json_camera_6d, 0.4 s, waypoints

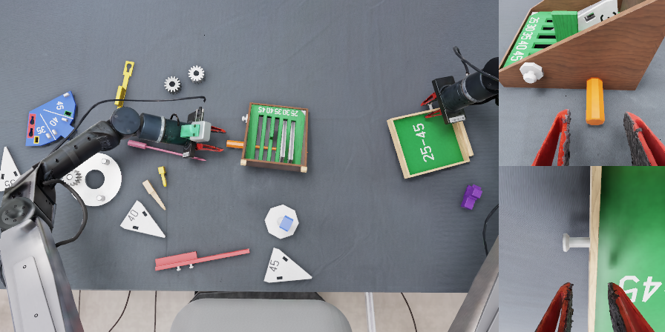R 438 -140 956, -22 17 96, 25 96 -11, 23. L -76 -63 960, 87 14 47, -11 99 -11, 39. Camera 995, -1 -11 -99
{"right": {"position": [0.438, -0.140, 0.956], "rotation": [0.943, -0.218, 0.251, 0.253, 0.961, -0.113], "gripper": 0.023}, "left": {"position": [-0.076, -0.063, 0.960], "rotation": [0.478, -0.044, -0.877, -0.106, 0.989, -0.107], "gripper": 0.039}}

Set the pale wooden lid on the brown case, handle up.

{"right": {"position": [0.437, -0.137, 0.969], "rotation": [0.948, -0.207, 0.243, 0.241, 0.963, -0.119], "gripper": 0.024}, "left": {"position": [-0.076, -0.063, 0.959], "rotation": [0.478, -0.044, -0.877, -0.106, 0.989, -0.108], "gripper": 0.039}}
